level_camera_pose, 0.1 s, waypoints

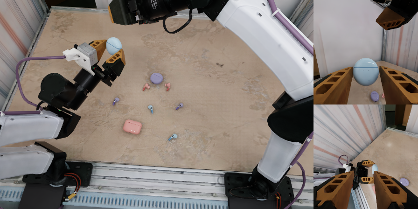R -76 340 420, -80 53 27, 55 48 68, 40. L -113 457 427, 58 -27 77, 80 -2 -60, 49. Camera 716, 2 87 48, 100 -2 0
R481585355420553527555548568040 L472614357558473577580498440049

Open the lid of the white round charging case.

R476593355420555522553550568040 L471608350562462568576507435044
